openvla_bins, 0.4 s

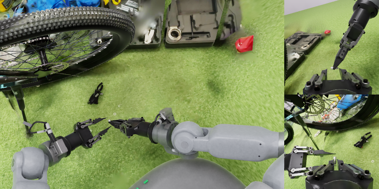R -103 95 1208, -81 -11 58, 59 -30 75, 8. L -120 97 1208, 69 -35 63, 48 88 -3, 31. Camera 1390, 0 -28 -96

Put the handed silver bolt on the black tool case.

179 106 115 131 151 136 6 86 152 120 106 110 123 59
